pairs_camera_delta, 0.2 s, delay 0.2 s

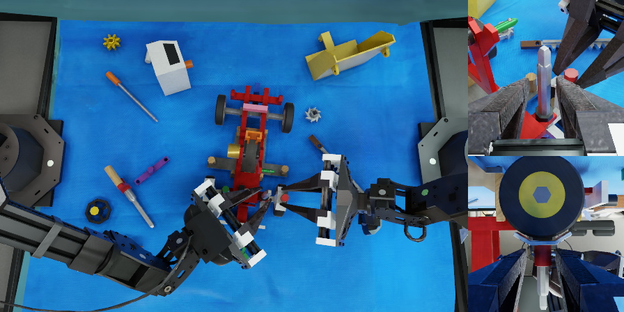R 98 74 577, -88 -1 48, -14 96 -23, 23. L 49 71 550, 78 -54 33, 61 77 -19, 22. Camera 657, 1 -23 -97

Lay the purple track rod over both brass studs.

R: position x=+31 y=+1 z=-18 rotation rx=+4.8 ry=+0.3 rz=-2.8 grip=+1 | L: position x=-15 y=+5 z=-2 rotation rx=+0.4 ry=-0.7 rz=-0.4 grip=+1
